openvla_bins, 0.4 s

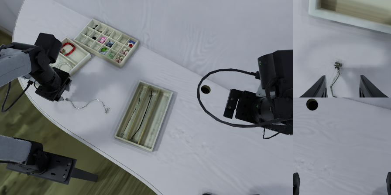R 263 38 554, 12 10 99, 95 28 -14, 98. L -294 -13 763, 2 38 93, 42 -84 33, 37. Camera 736, 0 -40 -92

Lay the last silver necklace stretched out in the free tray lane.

128 128 128 128 129 127 255 128 129 128 128 129 128 93
